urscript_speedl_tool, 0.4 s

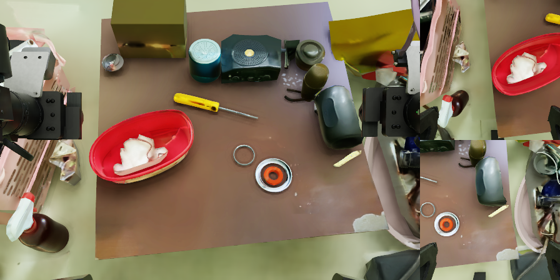R 287 551 290, 1 89 46, 100 -1 0, 90. L -252 574 291, 2 91 41, 100 -2 -1, 90. Camera 852, 0 92 40, 100 -1 0

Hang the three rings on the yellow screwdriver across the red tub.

speedl(in_tool([0.000, 0.000, 0.000, 0.00, 0.00, 0.00]), a=5) # right
rq_move(0) # right
speedl(in_tool([-0.024, 0.069, 0.127, 0.07, -0.18, -0.20]), a=5) # left
rq_move(0) # left
